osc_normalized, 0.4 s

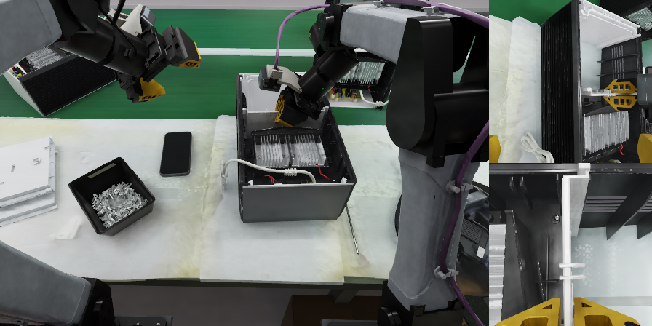R 408 -65 128, -2 59 -81, 100 6 2, 3. L 366 131 258, 52 -51 -69, 3 -79 61, 80. Camera -90 -3 546, 66 2 -75, 2 -100 -1

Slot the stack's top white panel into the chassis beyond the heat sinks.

[-0.006, -0.002, -0.025, 0.000, 0.000, 0.000, 1.00, 0.000, 0.000, 0.000, 0.000, 0.000, 0.000, -0.72]
